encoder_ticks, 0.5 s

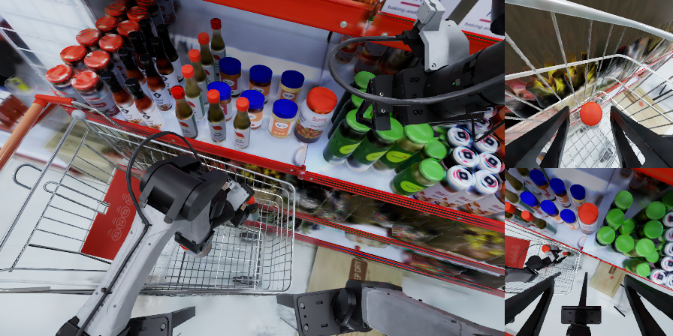R joints -12 78 97 -84 -7 -12, 277 -269 311, 45 2 -89, 2 -100 -1, 98. L joints -36 160 50 78 19 6, 323 -69 -152, 47 -73 -50, -82 -57 8, 57. Camera 61 -9 583, 45 -11 -88, -12 -99 6
1915,2931,3153,1095,1974,1916,98,1644,3867,2612,2937,2260,2120,57

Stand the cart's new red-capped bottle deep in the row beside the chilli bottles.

1915,2931,3153,1095,1974,1916,98,1635,3882,2638,2914,2253,2114,58
